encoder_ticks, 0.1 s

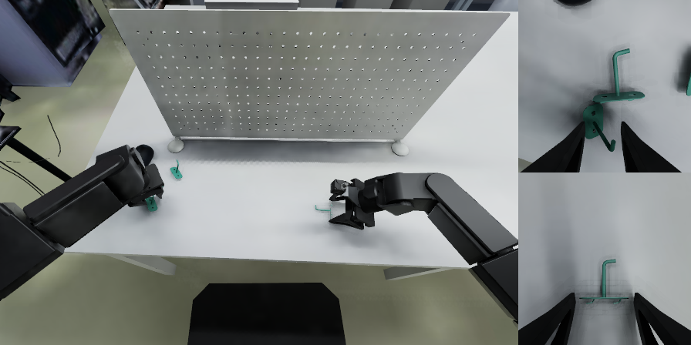R joints -9 33 25 -85 -18 61 38, 433 -170 18, 10 55 -83, 99 -17 0, 59. L joints 22 -40 -48 93 61 66 -71, 466 309 27, -1 2 -100, 50 -87 -2, 36. Torso joints 40. Base. Camera 216 24 587, 50 0 -86, -1 -100 0
1941,2421,2328,1080,1838,2744,2484,59,2300,1592,1502,3102,2739,2798,1245,36,40,0,0,2048

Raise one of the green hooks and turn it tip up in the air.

1941,2420,2328,1080,1838,2744,2484,58,2300,1592,1502,3101,2739,2799,1245,33,40,0,0,2048
